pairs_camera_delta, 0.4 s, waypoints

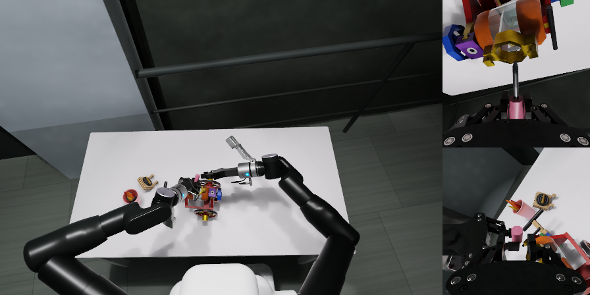R -59 107 1106, -94 14 32, 30 -15 94, 27. L -102 133 1115, 30 -14 94, -90 -38 23, 15. Camera 1277, 0 -46 -89

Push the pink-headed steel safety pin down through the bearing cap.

R: position x=-25 y=+4 z=+7 rotation rx=+2.6 ry=+1.4 rz=-0.8 grip=-1 | L: position x=-1 y=+0 z=+1 rotation rx=+0.2 ry=-0.2 rz=+0.0 grip=-15
